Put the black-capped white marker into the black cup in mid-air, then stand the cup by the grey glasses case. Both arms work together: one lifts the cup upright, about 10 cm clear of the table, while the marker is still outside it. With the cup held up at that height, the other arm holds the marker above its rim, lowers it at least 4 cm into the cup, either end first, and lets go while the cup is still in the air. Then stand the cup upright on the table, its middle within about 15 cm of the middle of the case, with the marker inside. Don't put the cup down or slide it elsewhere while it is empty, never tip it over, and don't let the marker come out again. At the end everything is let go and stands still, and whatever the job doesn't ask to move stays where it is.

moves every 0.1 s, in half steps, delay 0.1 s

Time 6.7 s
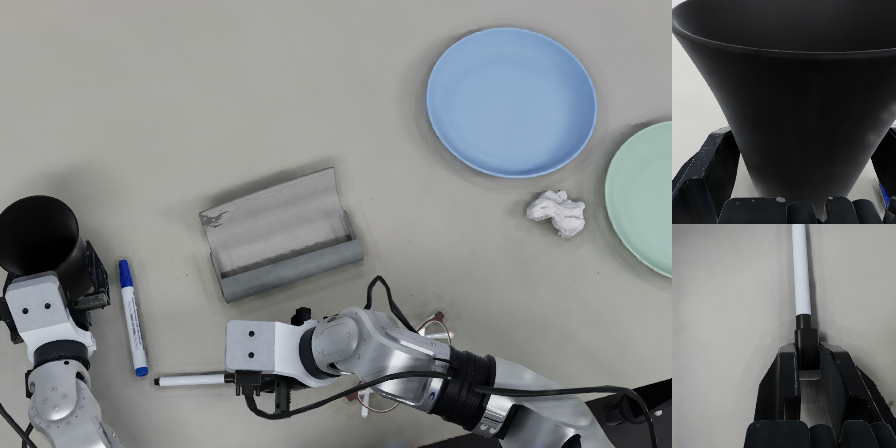C568 R476734299434575498497501600014e543694283 L425721329477524594597500524069e462706248

R508406500519484498490 L533426491502522500490
R511390498525476500490 L553428486500534498490
R512394495529472499490 L566440483499540498490
R509408490529470499490 L572456484499542496490
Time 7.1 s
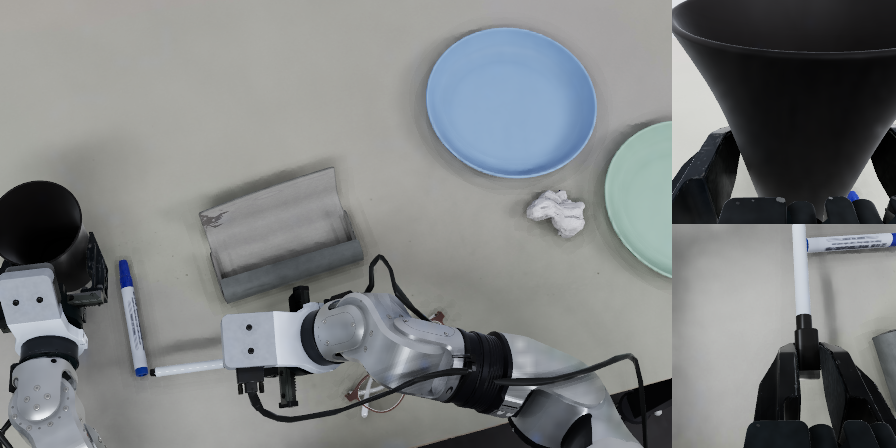C568 R477718301435576501487487598014e545688287 L430708328489523597599502511069e459705246

R508444492519480498490 L550478487499530496490
R510446494519480498490 L551482485499530496490
R511438498525476498490 L558482483499536496490
R512424503533472498490 L567480479499542498490
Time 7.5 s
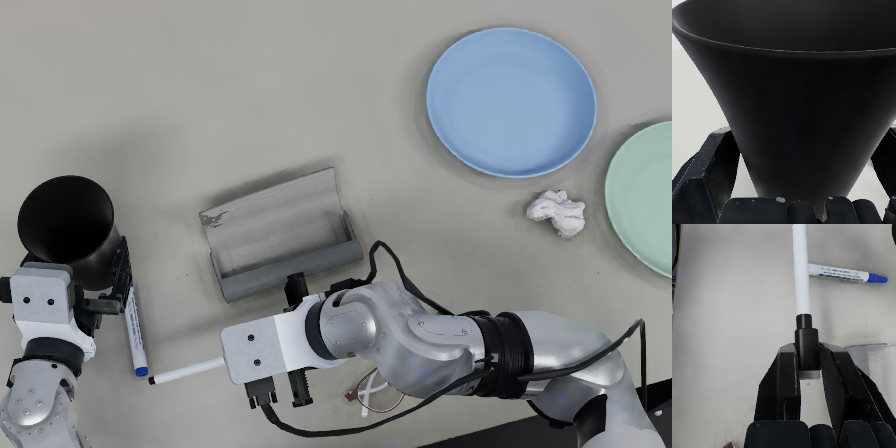C568 R479706300435576503472473592014e547680291 L440702327510523597599501490069e457704244

R509428498533468498490 L569484479499544498490
R510430502533470498490 L569488477499544498490
R511430507535470498490 L569488477499544496490
R509432506536470496490 L569486479499546496490
